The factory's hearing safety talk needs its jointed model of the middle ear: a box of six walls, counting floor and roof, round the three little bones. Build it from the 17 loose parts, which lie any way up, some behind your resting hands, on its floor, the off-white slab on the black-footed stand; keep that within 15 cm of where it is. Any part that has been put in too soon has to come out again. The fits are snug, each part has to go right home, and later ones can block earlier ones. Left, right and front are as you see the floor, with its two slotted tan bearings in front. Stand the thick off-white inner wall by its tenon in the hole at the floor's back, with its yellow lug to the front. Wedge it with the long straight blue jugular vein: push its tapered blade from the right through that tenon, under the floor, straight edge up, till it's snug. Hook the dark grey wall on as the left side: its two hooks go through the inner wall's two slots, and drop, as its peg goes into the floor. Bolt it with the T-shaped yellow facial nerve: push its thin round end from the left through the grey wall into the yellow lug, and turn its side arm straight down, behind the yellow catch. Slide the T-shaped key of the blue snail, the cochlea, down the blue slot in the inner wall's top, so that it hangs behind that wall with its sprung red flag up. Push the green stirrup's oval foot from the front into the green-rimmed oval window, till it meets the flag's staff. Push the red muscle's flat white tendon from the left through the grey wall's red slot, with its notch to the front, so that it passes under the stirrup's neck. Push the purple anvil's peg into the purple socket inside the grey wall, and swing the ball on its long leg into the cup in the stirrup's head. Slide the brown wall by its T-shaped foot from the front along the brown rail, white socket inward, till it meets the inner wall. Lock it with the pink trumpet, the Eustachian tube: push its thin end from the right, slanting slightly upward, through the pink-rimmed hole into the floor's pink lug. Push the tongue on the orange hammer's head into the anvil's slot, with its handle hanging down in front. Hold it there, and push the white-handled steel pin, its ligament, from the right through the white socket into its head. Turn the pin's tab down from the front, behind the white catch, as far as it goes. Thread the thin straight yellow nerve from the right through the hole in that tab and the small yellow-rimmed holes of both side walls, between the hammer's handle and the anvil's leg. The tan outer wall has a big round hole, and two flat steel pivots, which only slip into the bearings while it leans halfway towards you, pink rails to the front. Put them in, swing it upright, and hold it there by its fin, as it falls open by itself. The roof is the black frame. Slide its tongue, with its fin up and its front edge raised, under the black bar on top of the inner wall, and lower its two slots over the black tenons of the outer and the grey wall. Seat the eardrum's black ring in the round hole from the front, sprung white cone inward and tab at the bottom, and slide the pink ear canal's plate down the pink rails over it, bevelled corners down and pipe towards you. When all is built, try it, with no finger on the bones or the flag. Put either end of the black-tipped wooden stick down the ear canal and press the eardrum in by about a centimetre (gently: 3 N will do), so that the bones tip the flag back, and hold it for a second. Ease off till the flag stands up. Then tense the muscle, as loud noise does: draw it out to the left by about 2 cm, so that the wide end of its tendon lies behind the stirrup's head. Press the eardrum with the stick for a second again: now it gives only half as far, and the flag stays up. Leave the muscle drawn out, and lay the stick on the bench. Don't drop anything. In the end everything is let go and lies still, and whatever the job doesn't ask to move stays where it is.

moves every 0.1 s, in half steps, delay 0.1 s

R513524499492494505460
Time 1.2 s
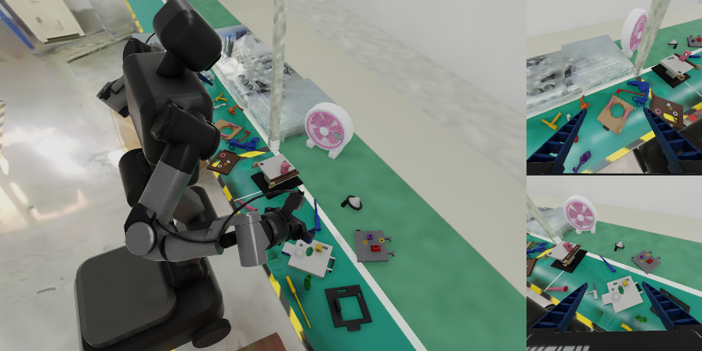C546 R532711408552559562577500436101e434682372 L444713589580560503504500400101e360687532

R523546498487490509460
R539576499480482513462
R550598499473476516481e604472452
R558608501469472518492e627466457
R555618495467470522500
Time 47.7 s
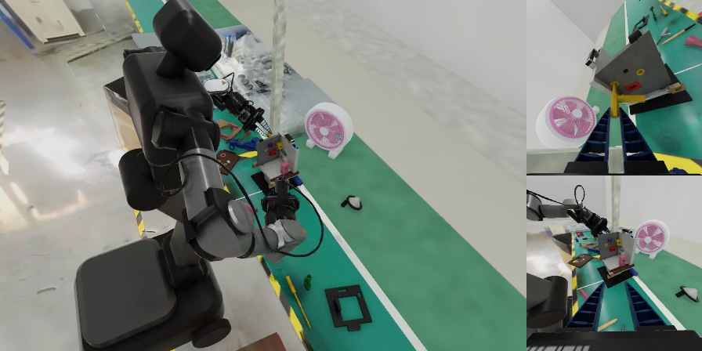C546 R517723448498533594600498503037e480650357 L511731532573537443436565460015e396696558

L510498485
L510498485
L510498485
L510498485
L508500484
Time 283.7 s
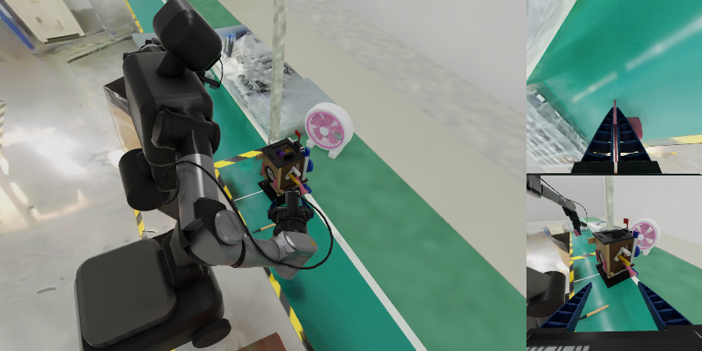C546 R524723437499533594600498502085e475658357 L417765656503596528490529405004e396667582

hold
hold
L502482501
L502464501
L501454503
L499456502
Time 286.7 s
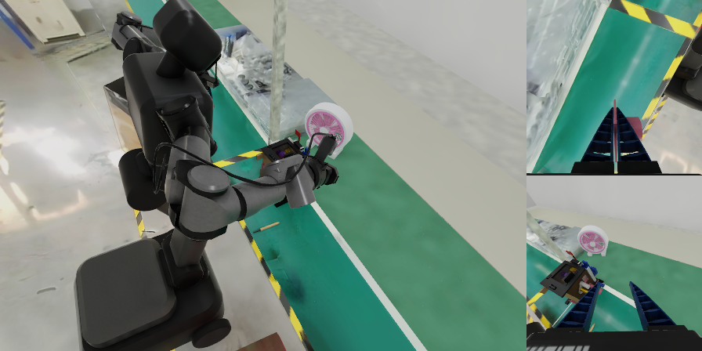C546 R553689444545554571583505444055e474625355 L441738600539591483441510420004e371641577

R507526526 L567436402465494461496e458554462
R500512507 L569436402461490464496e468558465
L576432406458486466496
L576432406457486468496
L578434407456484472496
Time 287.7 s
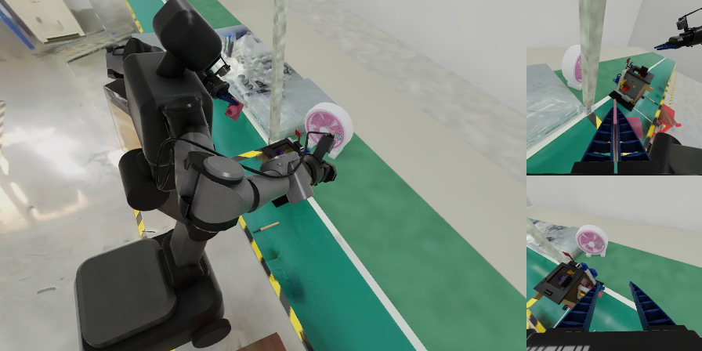C546 R553692448545554571582505443055e479622358 L479705551584529454463470412004e362666563

L586440405460488484496
L586444405461490487496
L588448402466492490496
L589450400470494491496
L589454398479500492496
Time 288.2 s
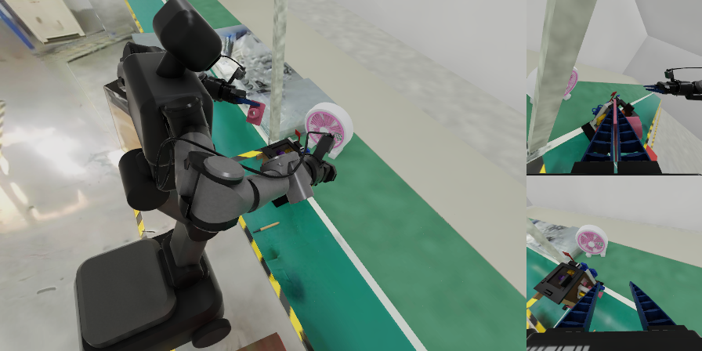C546 R553692448545554571582505443055e479622358 L502691529591504460468445423004e374678564

L590460396484502495496
L589468393495506497496
L588474390502510497496
L591484394515512495496
L592488392522514495496
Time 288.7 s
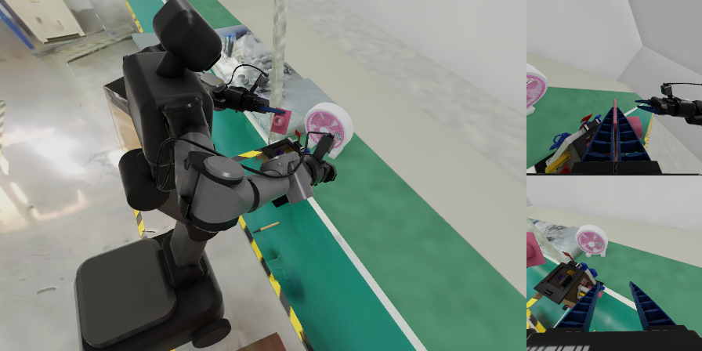C546 R553692448545554571582505443055e479622358 L525683505591498458465440428004e411677577

L591496394533516493496
L590500396541516491496
L588510399550516484496
L585516400559518478496
L580524404559514471496
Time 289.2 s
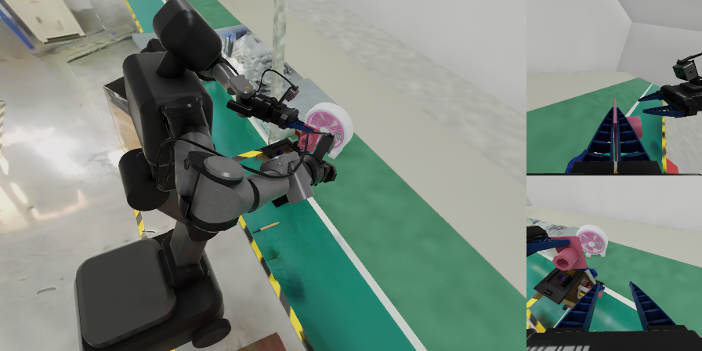C546 R553692448545554571582505443055e479622358 L548684479585507448451472417004e448668569

L576524406559512464496
L558528423546508465496
L547520440532506468496
L524516470515504484496
L508504491
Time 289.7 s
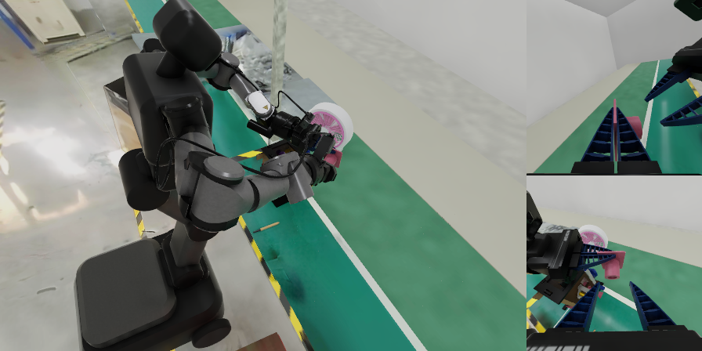C546 R553692448545554571582505443055e479622358 L564689461582505444444520420004e465667551

L503498502
hold
hold
R507512511
R512524522
R514528530
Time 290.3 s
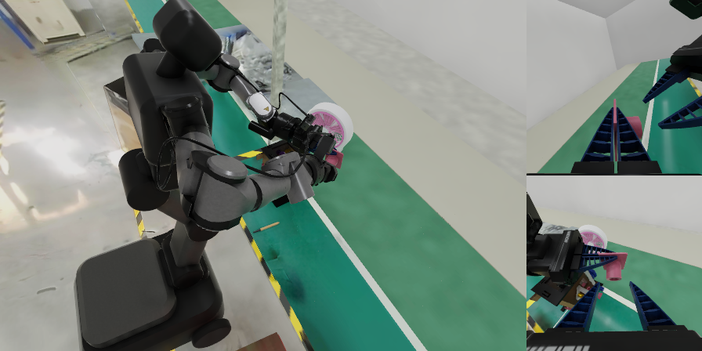C546 R554694449546554571582505443055e482622359 L564690460582505443444521420004e466668550

R517524532
R518522531
R517522530
R510514518500500500460
R502504508500500500460
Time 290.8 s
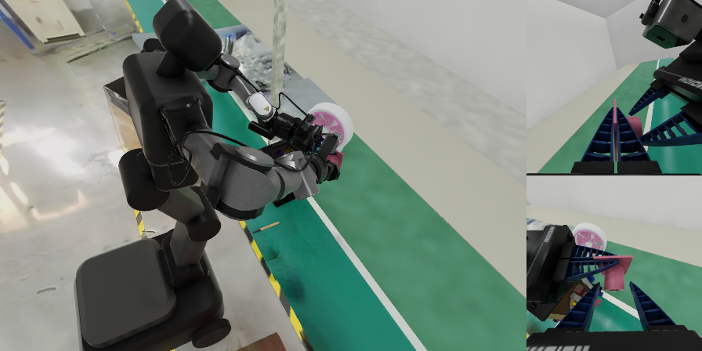C546 R559700456546554570582505443048e493622365 L564689460582505443444521420004e466668550

R502500501500500500460
R500500500500500500465
R500498500500500500465
R500498500500500500465
hold
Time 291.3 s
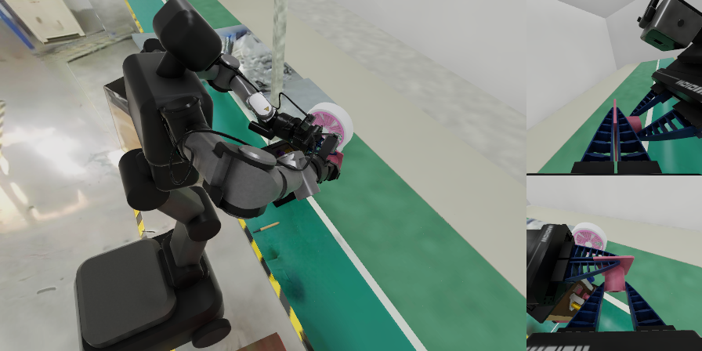C546 R559700457546554570582505443036e494622365 L564690460582505443444521420004e466668550

hold
hold
hold
L500500500500500500515
L500500500500500500515
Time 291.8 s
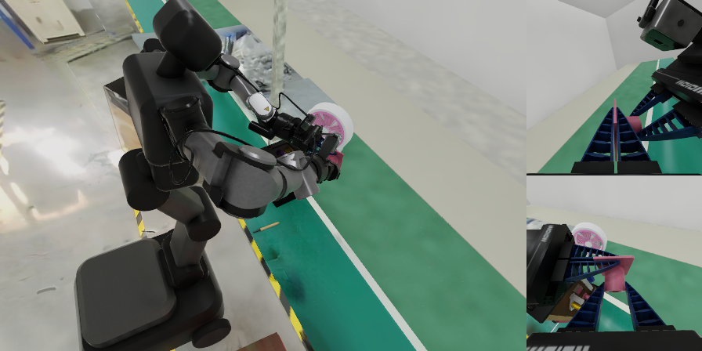C546 R559700457546554570582505443036e494622365 L564690460582505443444521420005e466668550

L500500500500500500512
hold
hold
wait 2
L477500514
L456498529
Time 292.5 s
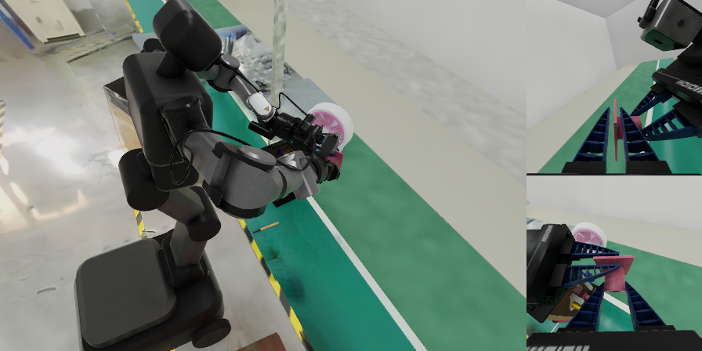C546 R559700457546554570582505443036e494622365 L564689461582504443444521420018e465668551

L441506545
L431506549
L425516559498496503500
L419526567494492506500
R487510480500502504490 L407538576494492510500
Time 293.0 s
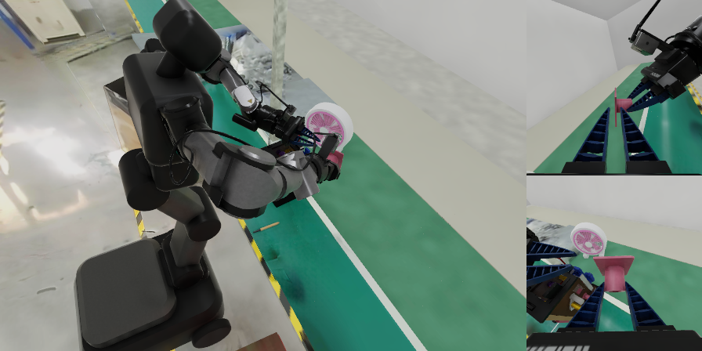C546 R559700457546554570582505443036e492622365 L548688472583503445445520419018e453668565

R472518458499506509490 L399540578494492513500
R448534432501510517490 L394542577494492513500
R428544419503512521490 L390542572494492513500
R411546427512514529490 L391544571494494513500
R398546440518512535490 L395542568494496513500
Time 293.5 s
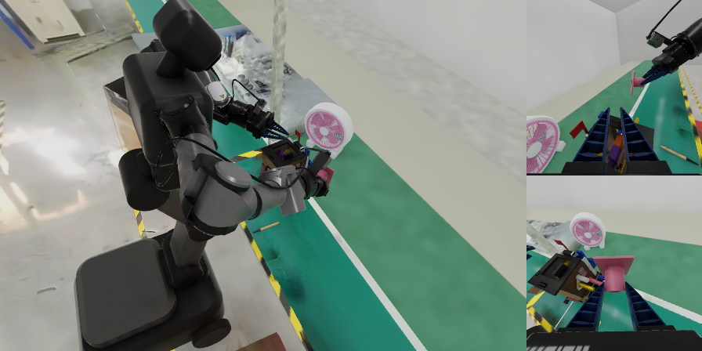C546 R547707443543559568577516438036e478627357 L522697491586508450449511415018e427669579

R387546462528510542490 L398550568495496516500
R381542479535508546490 L401554567495496516500
R386534504541506547490 L399562569498496515500e384464504
R393528520545506548490 L399568569499496516500e405452501
R403520541551504547490 L402572566503498518500
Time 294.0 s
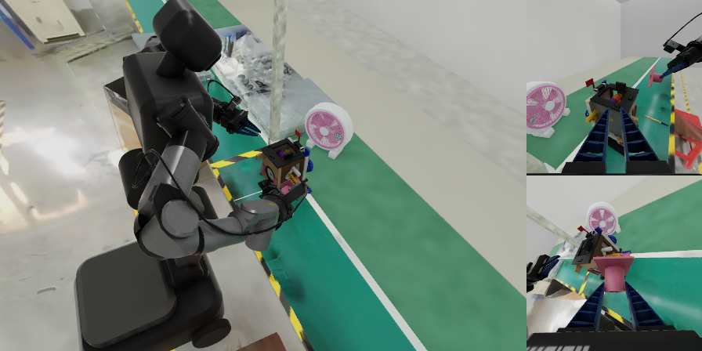C546 R517717438524551583558561446036e452645353 L496708507586515451450501413018e399663584

R412516553554504546490 L404570562507498519500
R429512571555506540490 L418558547508498517500
R438512584557508536490 L434544534506500513500
R456518600557510534490 L463524517502500508500
R470526611556514531490e463634592 L486514508
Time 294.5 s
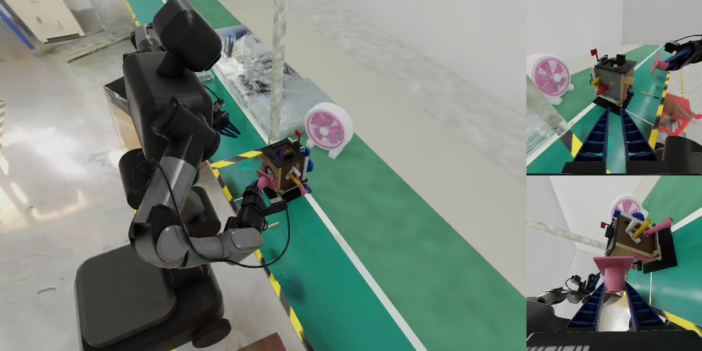C546 R498720454517512598528595483036e443668360 L477721519584526453451498413018e389651585

R492526599541512521490e475612591 L496504502
R508524581526508514490 L494504501
R524518555512504507490 L496504500
R529514544505500503490 L496504500
R518508523 L497504501
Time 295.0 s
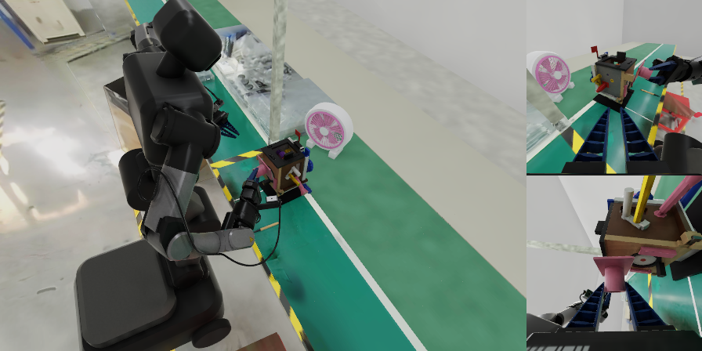C546 R499725474524489596513599508036e440690377 L477721519584527453451498413018e389651585

R504502509 L497504501
R497504501 L496504500
R497504501 L496504500
R497504501 L497504501
R497502501 L497504501
R497502501 L496504500
R496502502 L496504500
R496502502 L497504501
R494502501 L497504501
R496502500 L496504500
R496502500 L496504500
R496502500 L497504501
R497502501 L497504501
R497502501 L496504500
R497502501 L496504500
R497502501 L497504501
R497502501 L497504501
R497502501 L496504500
L496504500
L497504501
L497504501
L496504500
L496504500
L497504501
R502502504 L497504501
R504502509 L496504500
R504502512 L496504500
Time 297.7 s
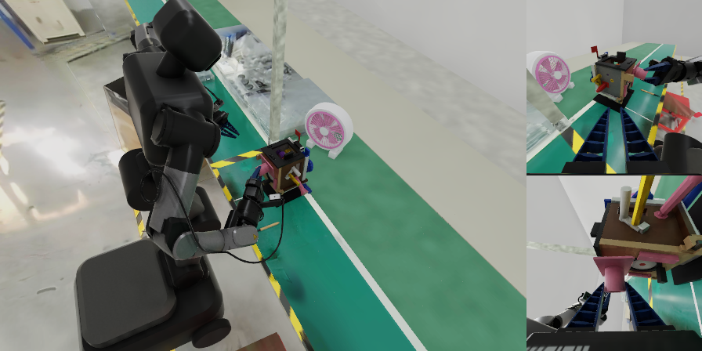C546 R500726476524489597513599508036e443692379 L477721519584527453451498413018e389651585

R506500513502500501490 L497504501
R507502511 L497504501
R505504510 L497504501
R503508507 L496504500
R502510504501500503490 L496504500
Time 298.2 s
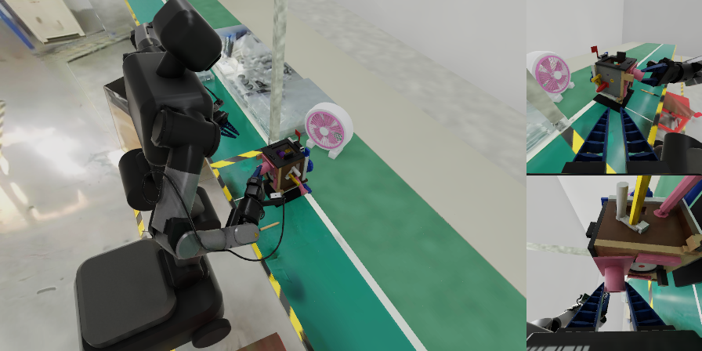C546 R501727479524489596512599508036e444693380 L477721519584527453451498413018e389651585

R504504505494500513490 L497504501
R506498506489500521490 L497502501
R503500502489500517490 L497502501
R502506501494500510490 L497504501
R500514500497500505490 L497504501
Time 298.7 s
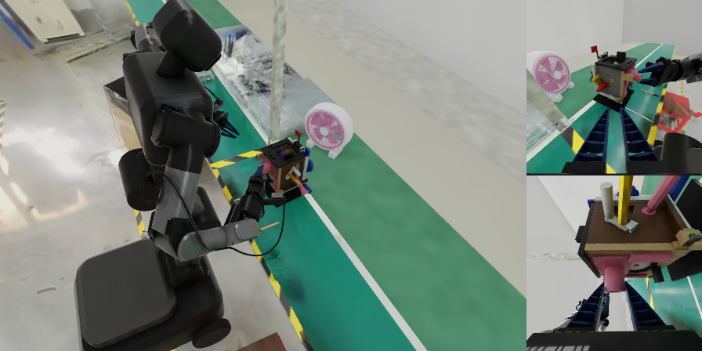C546 R502729479525498597500600502036e445691377 L477721519584527453451498413018e389651585

R500516500 L497502501
R502520501 L497502501
R502520501 L497504501
R502518501 L497504501
R502518501 L497502501
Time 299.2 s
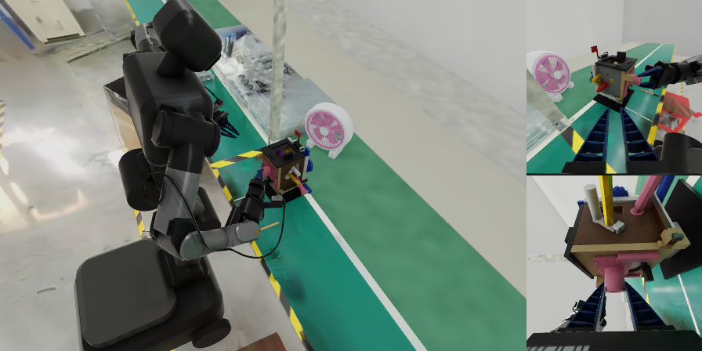C546 R502733479525500597499600501036e446692378 L477721519584527453451498413018e389650585

R502520501 L497502501
R502520501 L497504501
R502518501 L497504501
R502518501 L497502501
R502514501 L497502501
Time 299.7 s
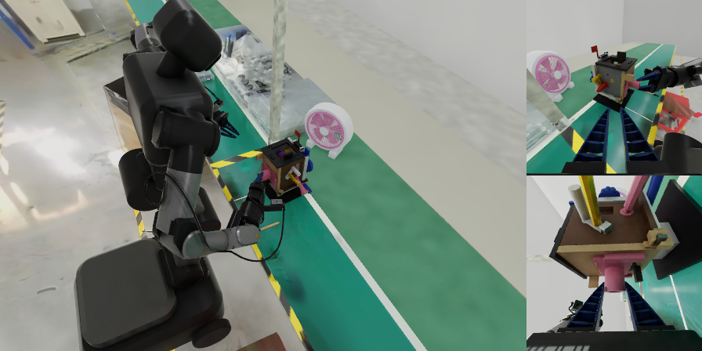C546 R502738479525500597499600501036e447694380 L477721519584527453451498413018e389650585

R502510501 L497504501
R501506503 L497504501
R502504501
hold
hold
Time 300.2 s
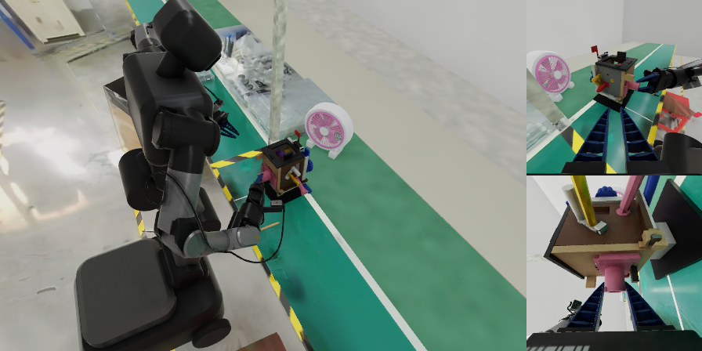C546 R502740479525499597499600501036e447695382 L476722519584528453451498413018e389650585

hold
hold
hold
R500502500497500501514
R500502500497500501513
R500502500500500500512
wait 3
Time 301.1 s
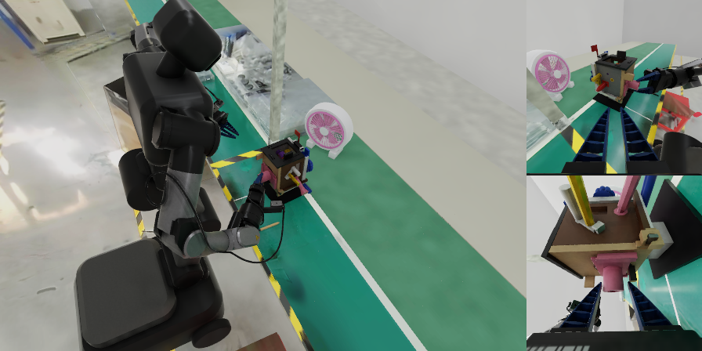C546 R502740479525500597498600500048e447695381 L476722519584528453452498413018e389650585

hold
R494498475
R489500450
R489508427497496493500
R489510420497490486500
R507514436495478471492
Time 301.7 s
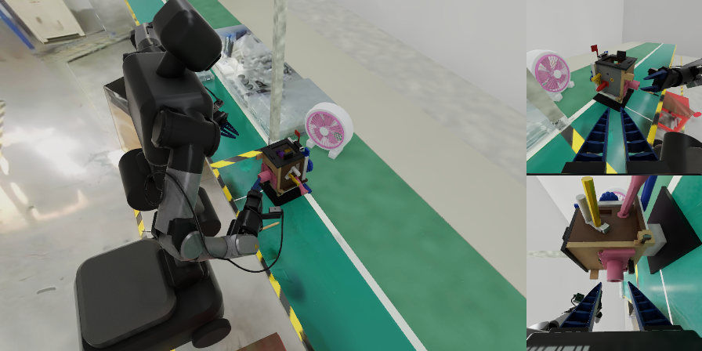C546 R499740470521498598502600502048e448693379 L476722519584528453452498413018e389650585

R524514458495468456492
R538508474495462447494
R536508478495462447500
R532504480495462447500
R526504481495462447500
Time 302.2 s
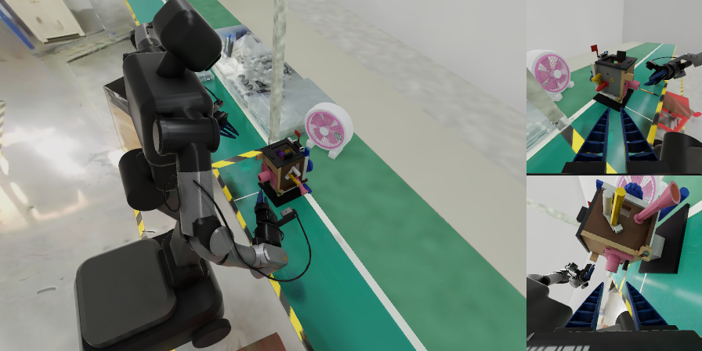C546 R503743460491499600542591505040e468694381 L476722519584528453452498413018e389650585

R521504482495462447500
R520504484497462448500
R513506482497460448500
R506512480494458449500
R505510482496458450500
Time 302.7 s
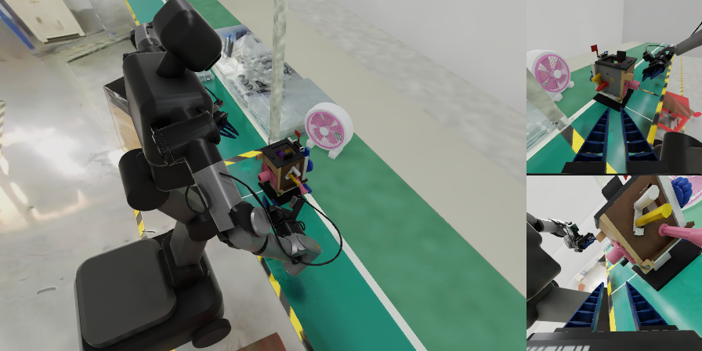C546 R507744456461513591575562524040e491686385 L476722519584528453452498413018e389650585

R506508483497458448500
R506508483500458448500
R507504485502458449500
R506506487502456449500
R506506487503454450500
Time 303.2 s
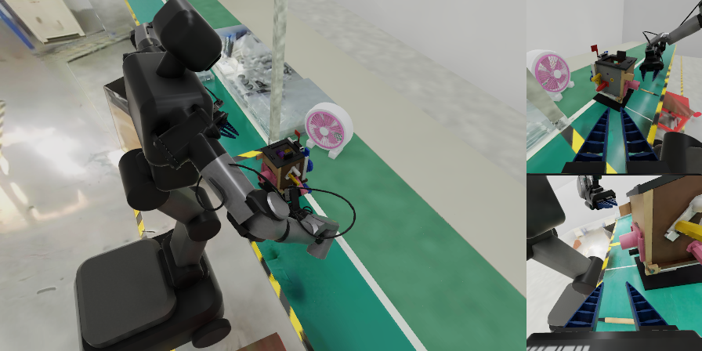C546 R508747451441537571581524554040e503677386 L476722519584528453452498413018e389650585

R505506489502454452500
R505506489502454452500e524452492
R505506489503452454500e525452494
R504508486500450455500
R507506493501450458500
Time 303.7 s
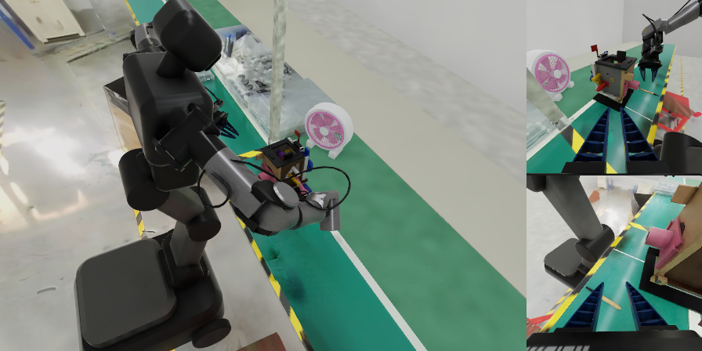C546 R509749448438563546554492584040e508667385 L476722519584528453452498413018e389650585

R506504494500452460500
R508504495497452463500
R508504495498454466500
R510504499497454467500
R511504498494454468500
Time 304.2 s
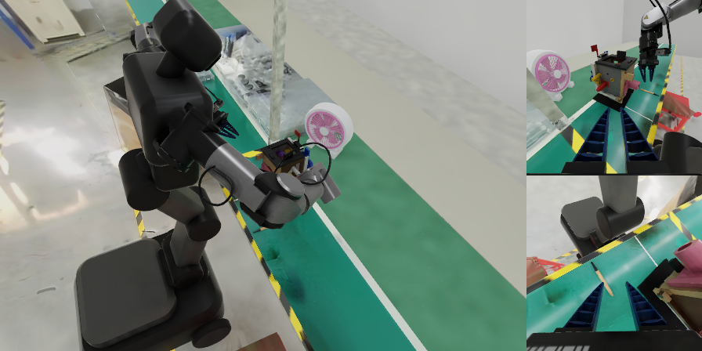C546 R511752446449584520509483598040e512661386 L476722519584528453452498413018e389650585

R513502501492454469500
R513500501490454470500
R514508504487454473500e525486539
R513518501484456473500e525492547
R502536501491472485500
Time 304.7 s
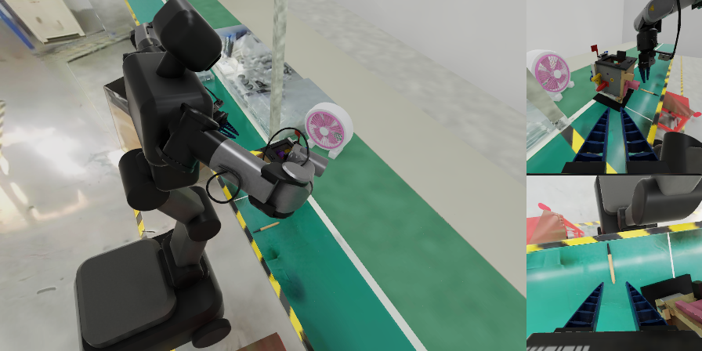C546 R515754445471596494466496594040e516658392 L476722519584528453452498413018e389650585

R487552499498490496500
R488538493
R492514495
hold
hold
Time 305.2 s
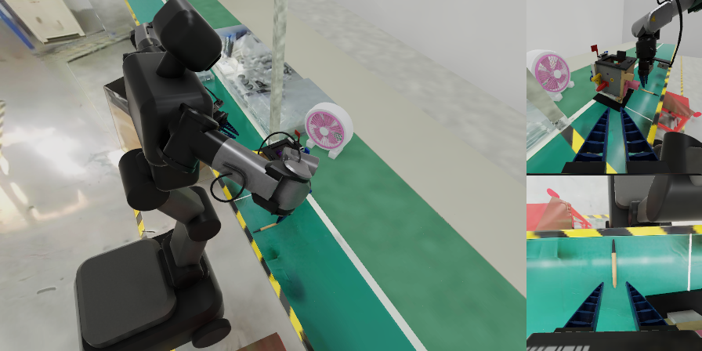C546 R514761444476596489458500591040e517661396 L476722519584528453452498413018e389650585

hold
R497516498
R495530497
R491536492
R490534494
R490532494
R490530494
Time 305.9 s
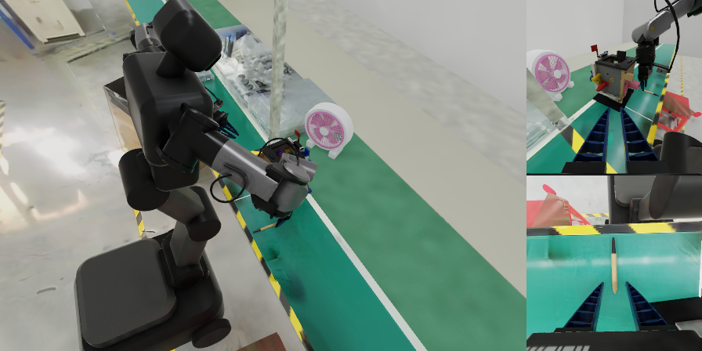C546 R513768444476597489458500591040e516664397 L476722519584528453452498413018e389650585

R492518495499500502460
R495508497499500502460
R498502499500500500474
R497500498500500500493
R497500498500500500493
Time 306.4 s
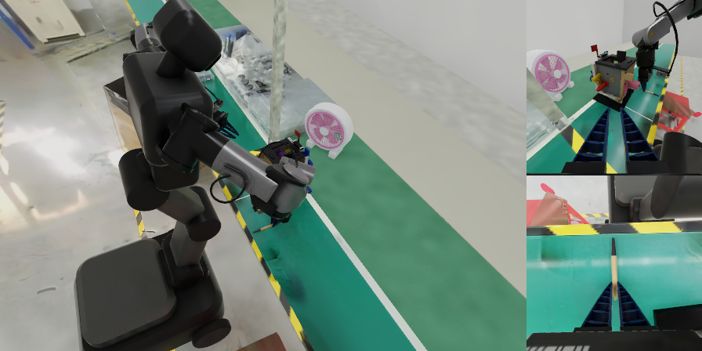C546 R512771444476596489458500591008e516666398 L476722519584528453452498413018e389650585

R499500497499500502493
R499484497
R499466497
R503454502
R505454503e511462490
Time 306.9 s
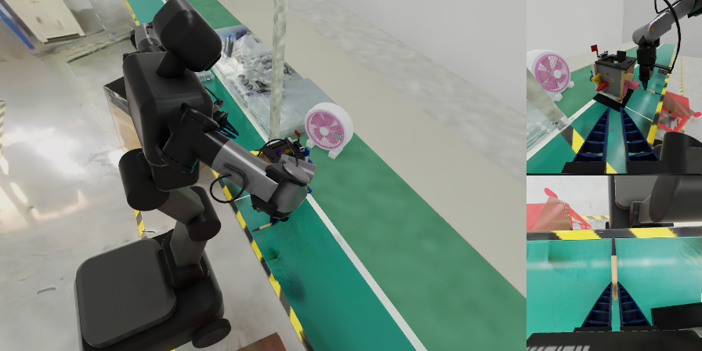C546 R512767443475596488458500591008e516664397 L476722519584528453452498413018e389650585

R503472502e509472496
R504490498
hold
hold
hold
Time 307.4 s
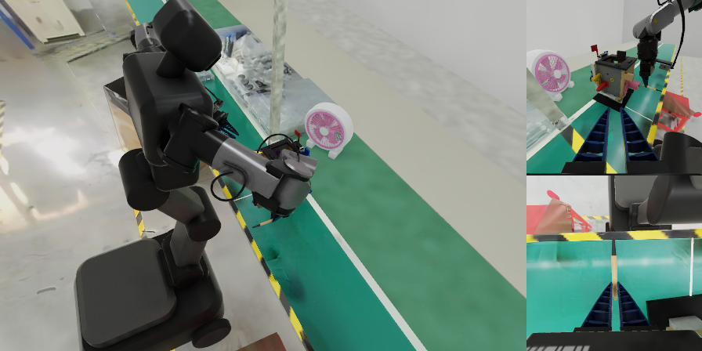C546 R512762443475596489458500591008e517660395 L476722519584528453452498413018e389650585

R485494498502514508493
R468486494504530517493
R458480492499546523493
R451476495495554530493
R453474503489556533493
R455474507486556534493
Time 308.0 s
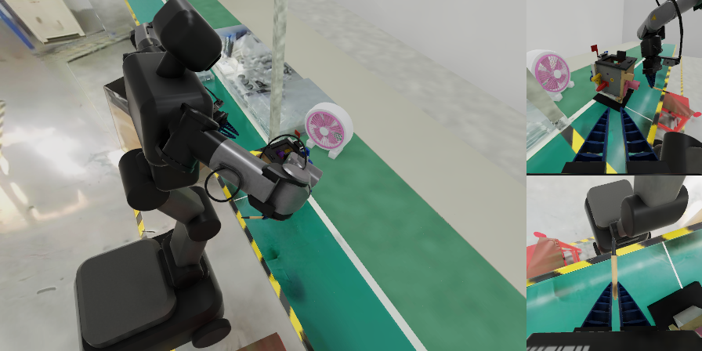C546 R502757443454589500493497600008e515659391 L476722519584528453452498413018e389650585

R455474514483556534493
R458478514481554538493
R463480517480552539493
R465482518480554539493
R466484516483554539493
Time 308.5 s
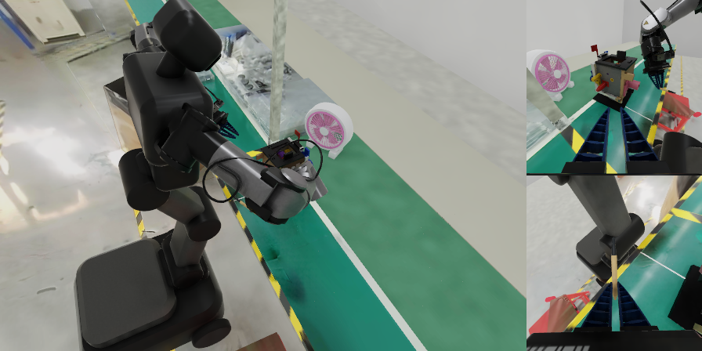C546 R491750447431570516540519590008e513662389 L476722519584528453452498413018e389650585

R467488515482552540493
R471490512483550541493
R473490513486550541493
R477492509486550541493
R480494506487548539493
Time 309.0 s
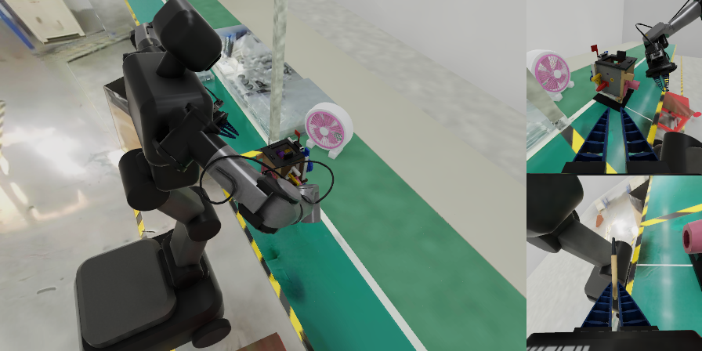C546 R483746452422546542562550560008e508667385 L476722519584528453452498413018e389650585

R482494505488548537493
R483494504490548539493
R487494501490550541493
R488494500490552546493
R491494499489550547493
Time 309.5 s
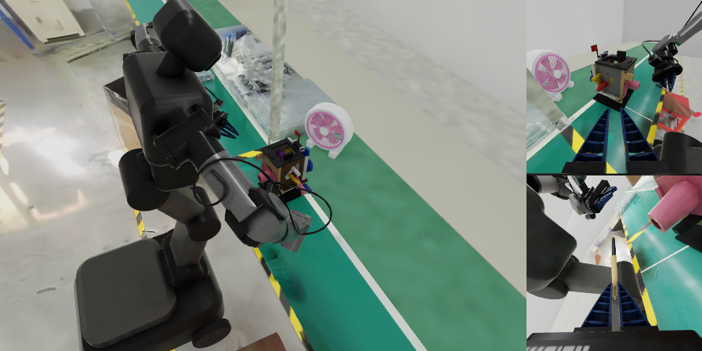C546 R480743455435524572558577527008e500671378 L476722519584528453452498413018e389650585

R493494500491548548493
R497492501493544548493
R499492502494540546493
R501490506494532546493
R505492508496528547493
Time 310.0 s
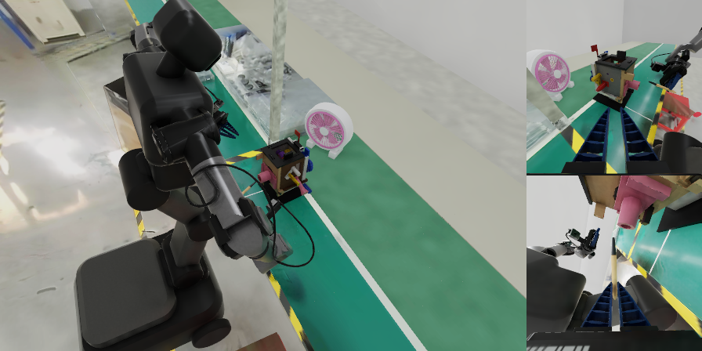C546 R480740456461508592526597503008e490675372 L476722519584528453452498413018e389650585

R500494522499520539493
R493500533499514532493
R488502545499508516493
R482506548
R488502530
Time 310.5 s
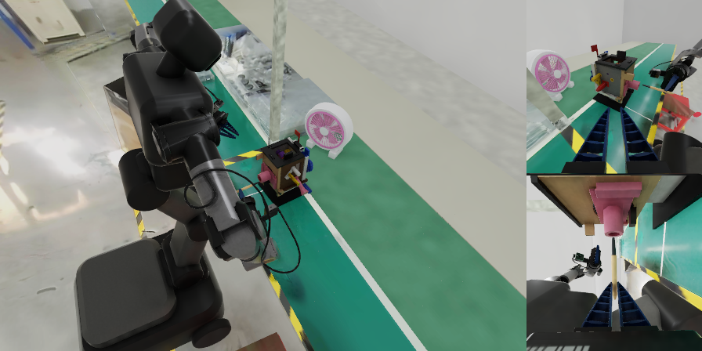C546 R480740463473501596500600499008e486679373 L476722519584528453452498413018e389650585

R495500511e490510501
R499500502e491506499
hold
hold
hold
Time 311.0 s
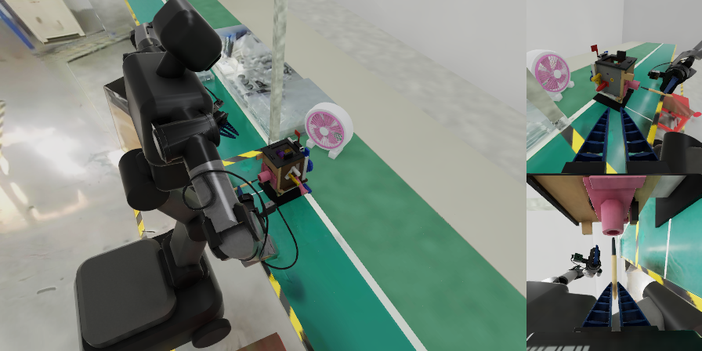C546 R479740466473501596499600499008e485680373 L476722519584528453452498413018e389650585

hold
R505500503
R511498505
R516498508
R518500509
R519500512
R519500512
R514498509
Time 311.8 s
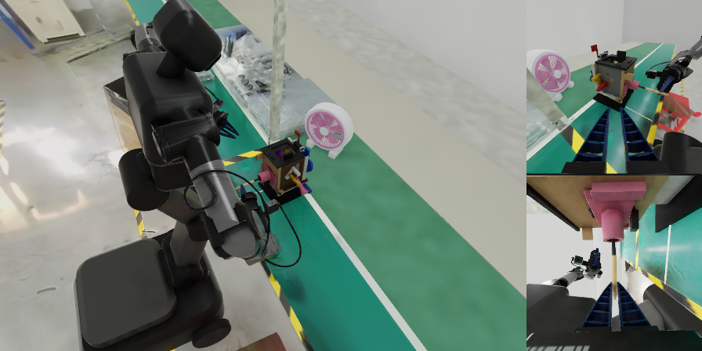C546 R482740468473501596499600499008e486681375 L476722519584528453452498413018e389650585

R515500507
R518500509
R514498509
R514498509
R515500510
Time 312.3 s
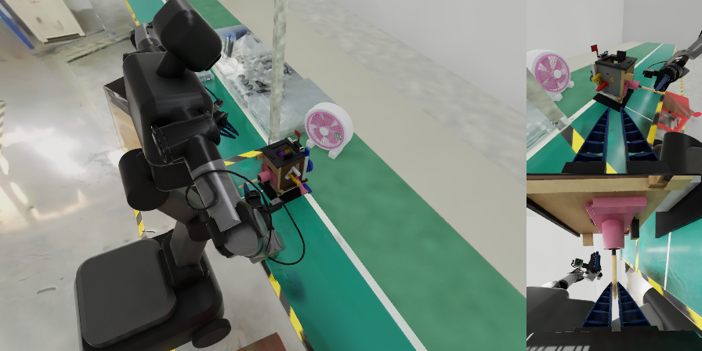C546 R485740470473501596499600499008e488682376 L476722519584528453452498413018e389650585

R512500507
R515498507
R518498509
R514498509
R512498507
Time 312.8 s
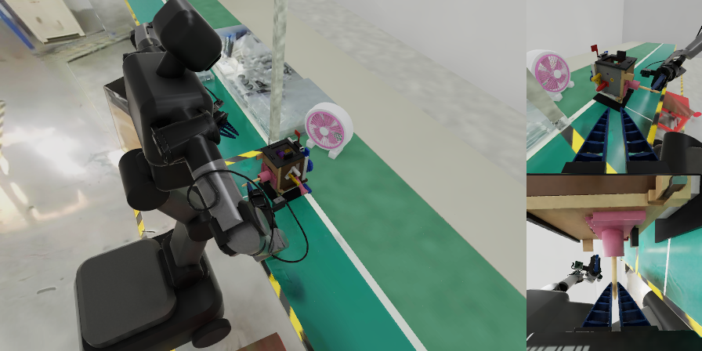C546 R488740471473501596499600499008e489682378 L476722519584528453452498413018e389650585

R515500510
R515500510
R512498507
R510498504
R510498504
